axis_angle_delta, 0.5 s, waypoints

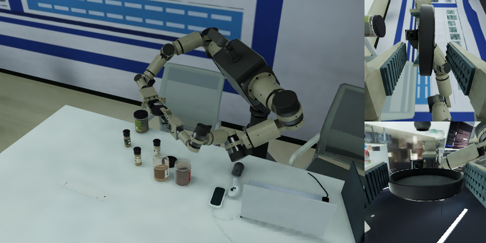R 507 35 287, -6 99 -12, -100 -6 1, 71. L 498 93 299, 14 -99 0, 0 0 100, 42. Camera 927 1531 1276, -29 -77 -56, -94 35 0

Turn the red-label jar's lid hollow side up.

right position: 0.0 0.0 0.0; rotation: -0.74 -0.67 -0.07 0.1; gripper: 3.3
left position: 0.0 0.0 0.0; rotation: -0.13 -0.87 0.48 0.4; gripper: 0.0
